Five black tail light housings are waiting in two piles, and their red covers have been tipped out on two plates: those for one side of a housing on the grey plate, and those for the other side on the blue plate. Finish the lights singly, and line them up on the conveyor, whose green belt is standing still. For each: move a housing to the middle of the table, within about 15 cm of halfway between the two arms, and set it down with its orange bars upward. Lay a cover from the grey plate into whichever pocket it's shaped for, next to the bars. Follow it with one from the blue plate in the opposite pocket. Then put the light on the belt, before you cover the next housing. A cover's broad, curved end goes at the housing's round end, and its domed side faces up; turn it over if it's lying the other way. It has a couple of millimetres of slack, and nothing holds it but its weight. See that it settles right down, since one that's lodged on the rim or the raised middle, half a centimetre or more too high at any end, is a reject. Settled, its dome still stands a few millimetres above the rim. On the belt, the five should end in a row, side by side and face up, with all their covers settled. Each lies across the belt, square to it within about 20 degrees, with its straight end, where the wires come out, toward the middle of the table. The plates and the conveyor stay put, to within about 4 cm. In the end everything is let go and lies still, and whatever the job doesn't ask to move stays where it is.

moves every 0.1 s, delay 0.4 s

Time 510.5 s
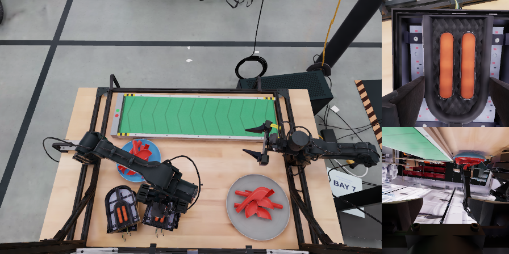C565 R558719338403511520481510402080 L478725272488592463403496522058

L501456500493500489490
L500457499493500489490
L500457499493500489490
L500457500493500489490
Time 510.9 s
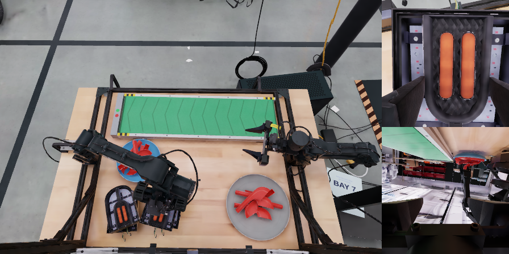C565 R558719338403511520481510402080 L479712272495591458403505522058

L500456500493500489490
L500456500493500489490
L500456500493500488490
L500474501496500493490
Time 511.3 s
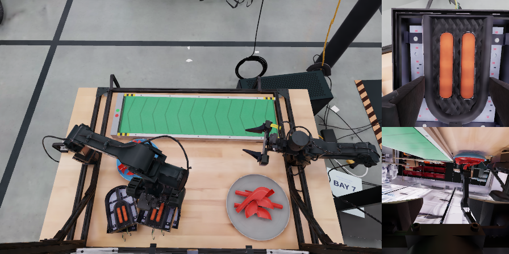C565 R558719338403511520481510402080 L479695272508586450404521521058

L500490500
hold
hold
hold
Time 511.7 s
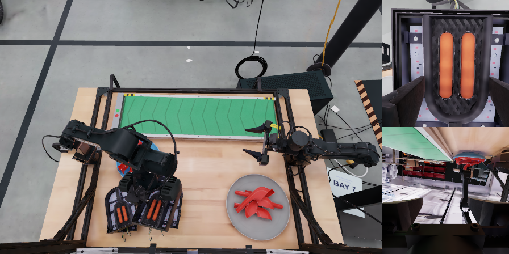C565 R558719338403511520481510402080 L479680272520580443408536518058

hold
R500500499500499499500
R499501495500497496500
R498501489500495493500
R497502482500492490500
R496503478500490486500
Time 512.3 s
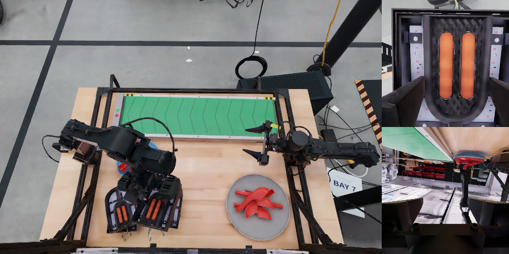C565 R558719339403511520481510402080 L479680272519580443408535518058

R496503474500488483500
R496504469501486481500
R497506466502485479500
R499507464503484477500
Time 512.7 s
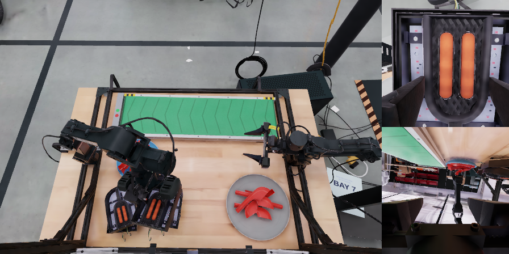C565 R557720332404525511492512401080 L479680272519580443408535518058

R500507462504483476500
R502509460504483476500
R504510459505483476500
R506511460506484477500
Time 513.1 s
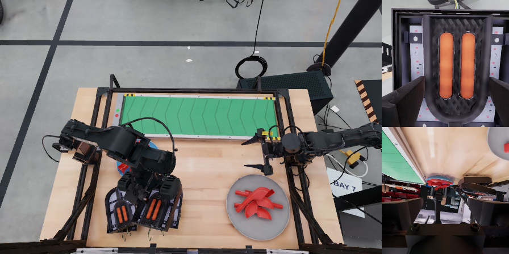C565 R556722319415551493516513402080 L479680272519580443408535518058

R507511462507484478500
R509512464508485479500
R510512467508487481500
R511511470507489483500
